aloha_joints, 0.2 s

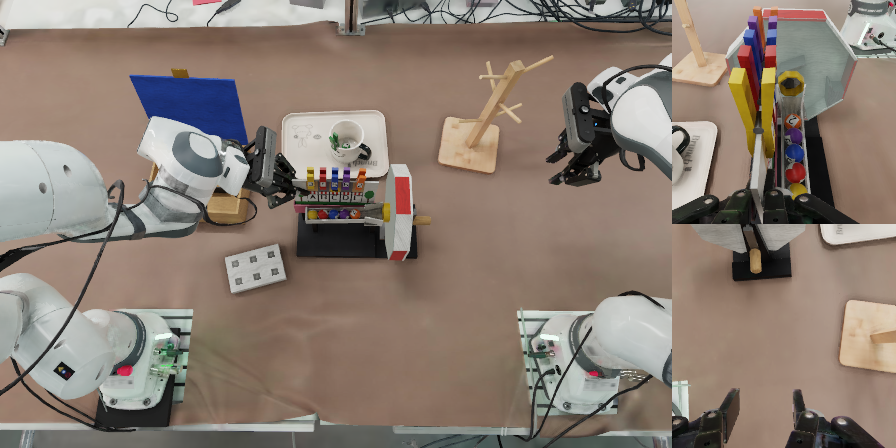R joints -7 -40 15 -151 25 110 -89, 328 -409 304, -5 22 -97, 99 -8 -7, 45. L joints -37 -5 -4 -147 -90 145 125, 328 115 200, -2 -76 -65, -100 0 2, 4. Camera -43 27 1046, 32 1 -95, 0 -100 -1
[-0.647, -0.093, -0.073, -2.568, -1.566, 2.525, 2.180, 0.05, -0.128, -0.700, 0.267, -2.641, 0.431, 1.922, -1.555, 0.53]

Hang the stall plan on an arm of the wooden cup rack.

[-0.638, -0.257, -0.072, -2.588, -1.391, 2.487, 1.976, 0.00, -0.128, -0.700, 0.267, -2.641, 0.431, 1.922, -1.555, 0.53]
